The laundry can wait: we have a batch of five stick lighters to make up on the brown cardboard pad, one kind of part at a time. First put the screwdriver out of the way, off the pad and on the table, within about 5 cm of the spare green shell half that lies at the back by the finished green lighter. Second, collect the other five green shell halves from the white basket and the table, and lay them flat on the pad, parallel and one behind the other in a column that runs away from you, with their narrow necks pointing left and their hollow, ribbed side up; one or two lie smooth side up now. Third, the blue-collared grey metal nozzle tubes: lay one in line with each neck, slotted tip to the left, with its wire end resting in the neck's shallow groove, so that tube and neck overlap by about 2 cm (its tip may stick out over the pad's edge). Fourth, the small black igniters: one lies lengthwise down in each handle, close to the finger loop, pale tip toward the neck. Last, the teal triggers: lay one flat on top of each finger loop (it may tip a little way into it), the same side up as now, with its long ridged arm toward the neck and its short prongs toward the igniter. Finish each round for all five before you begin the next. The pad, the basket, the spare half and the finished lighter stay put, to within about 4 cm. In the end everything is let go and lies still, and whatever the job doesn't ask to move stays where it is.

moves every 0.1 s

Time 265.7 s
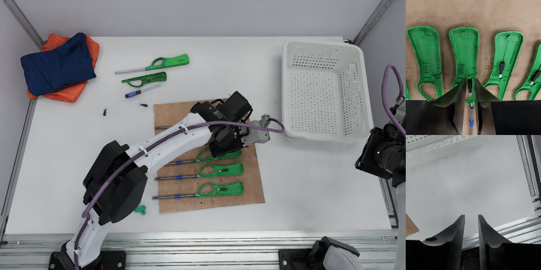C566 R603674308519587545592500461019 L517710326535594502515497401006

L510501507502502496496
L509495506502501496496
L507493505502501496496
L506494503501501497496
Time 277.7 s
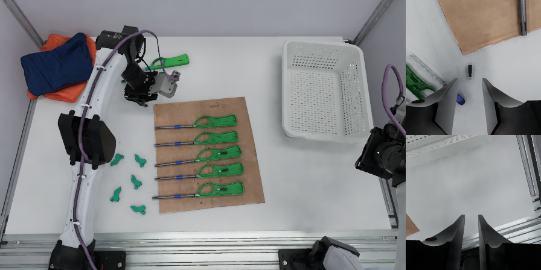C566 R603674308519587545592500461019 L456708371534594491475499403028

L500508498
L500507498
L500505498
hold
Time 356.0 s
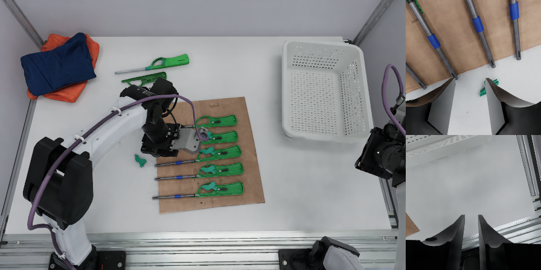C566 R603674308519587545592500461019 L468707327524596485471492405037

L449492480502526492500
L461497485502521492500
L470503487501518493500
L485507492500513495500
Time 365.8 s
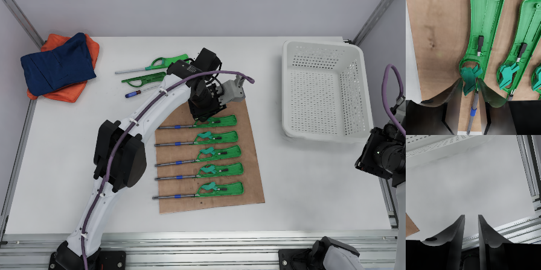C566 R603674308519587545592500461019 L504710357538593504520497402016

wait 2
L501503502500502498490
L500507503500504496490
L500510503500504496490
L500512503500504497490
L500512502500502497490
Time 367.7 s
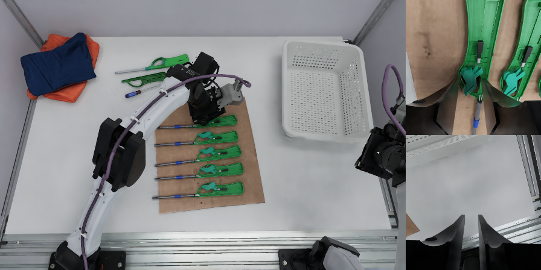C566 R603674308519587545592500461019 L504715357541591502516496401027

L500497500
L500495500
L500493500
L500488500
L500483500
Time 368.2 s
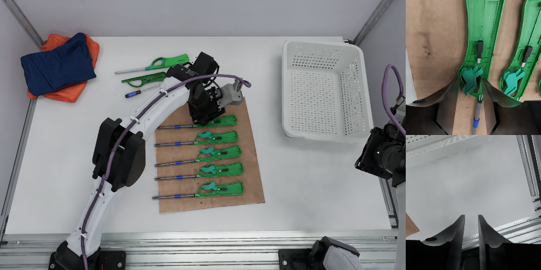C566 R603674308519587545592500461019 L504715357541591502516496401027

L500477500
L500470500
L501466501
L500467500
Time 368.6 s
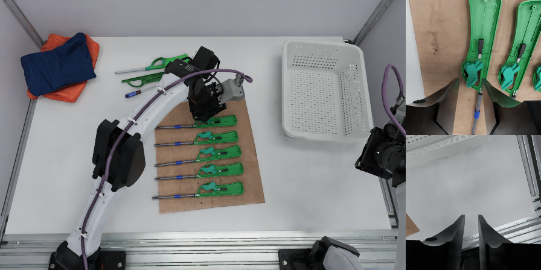C566 R603674308519587545592500461019 L505708358542591504516497401026

L496477497
L492488494498498502500
L485497490496496503500
L479495489497494503500
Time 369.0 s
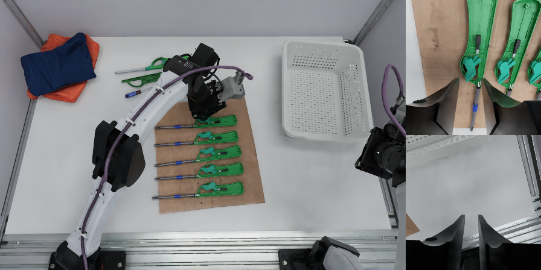C566 R603674308519587545592500461019 L503707356540592501516494401026

L472485489500490502500
L469472493504486499500
L464463496508482498500
L461463498509479498500
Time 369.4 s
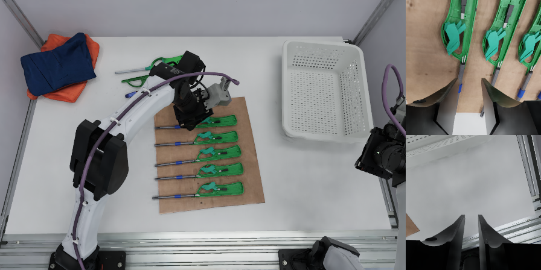C566 R603674308519587545592500461019 L492706348538593502526491404026

L453467495509475499500
L447472493507472499500
L438473488506467500500
L433472487507464500500
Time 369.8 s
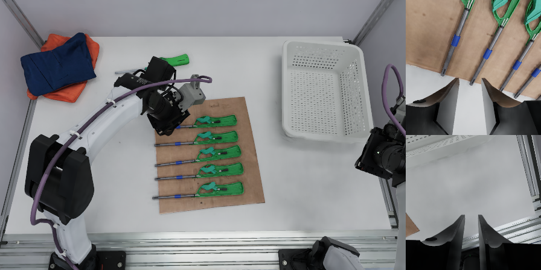C566 R603674308519587545592500461019 L474700341535593513549494413026

L430470486508461500500
L429471485508459500500
L430472485507457499500
L429476484506456499500
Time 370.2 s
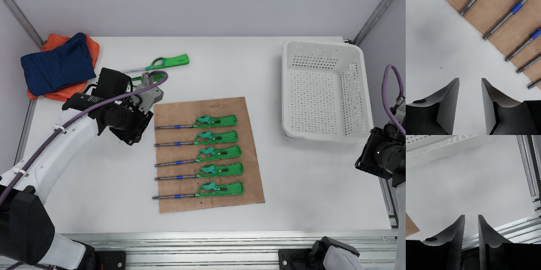C566 R603674308519587545592500461019 L451692332527592530578498437026

L429478482506455499500
L429479481505454500500
L435481481505456500500
L439482482504458500500
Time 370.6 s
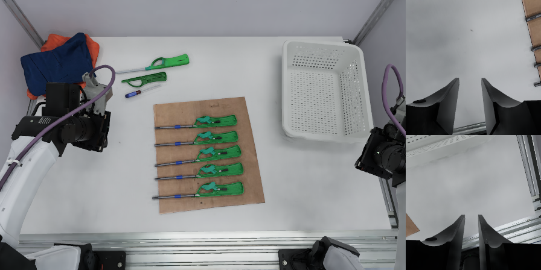C566 R603674308519587545592500461019 L432687326514589542595499470026

L449488482502463500500
L456490483501468500500
L468494486500475500500
L476495489499481500500
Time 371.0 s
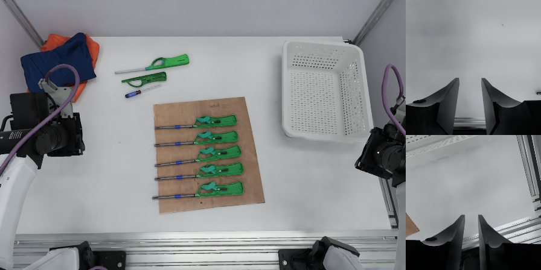C566 R603674308519587545592500461019 L419683321501588548600499501026

L486497493499487500500
L492498495499492501500
L496498497499494501500
L496498497499495501500
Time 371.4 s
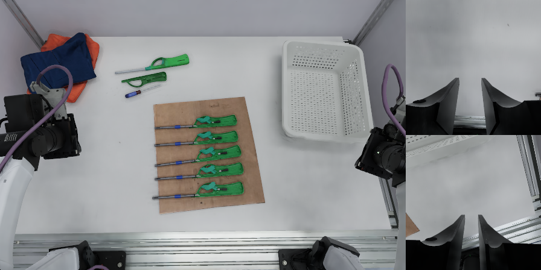C566 R603674308519587545592500461019 L416683319498588548600498508026

L496497498499496501500
L496498498499496501500
L496497498499496501500
L497497500500497501500
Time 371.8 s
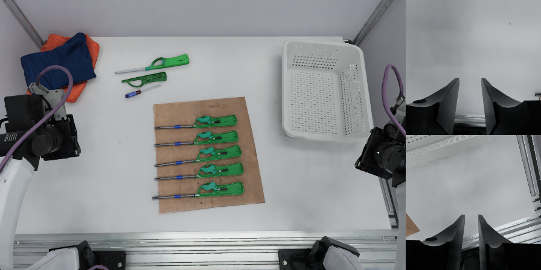C566 R603674308519587545592500461019 L416684318497588547599498511026

L498496501
L499496502
L499496503
L500496503
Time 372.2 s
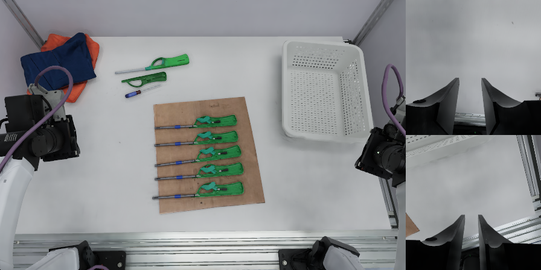C566 R603674308519587545592500461019 L416684318495589546599499513026

L500496503
L500496503
L500496503
L500498502
hold
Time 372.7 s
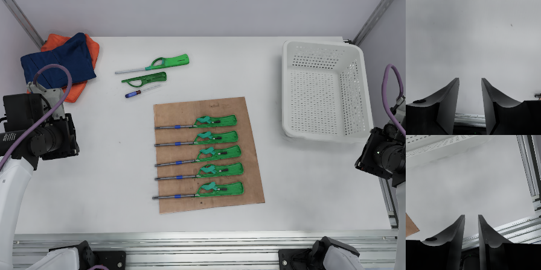C566 R603674308519587545592500461019 L416683319495588547599499513026

hold
hold
hold
hold
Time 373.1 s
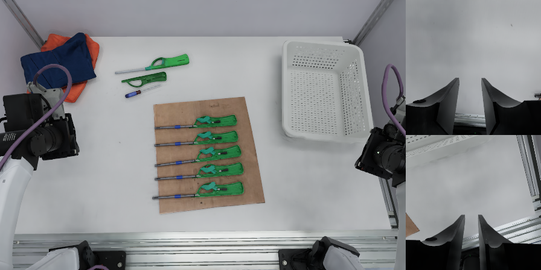C566 R603674308519587545592500461019 L416683319495588547599499513026

hold
hold
hold
hold
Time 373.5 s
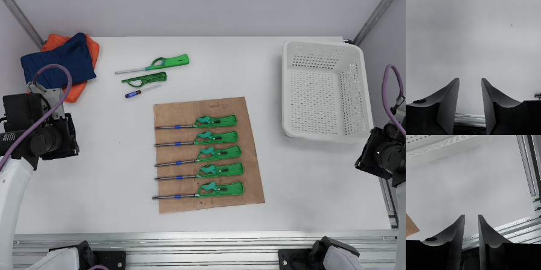C566 R603674308519587545592500461019 L415683319495588547599499513026

hold
hold
hold
hold
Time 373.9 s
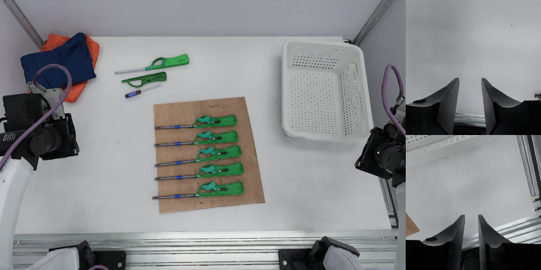C566 R603674308519587545592500461019 L415683319495588547599499513026

done
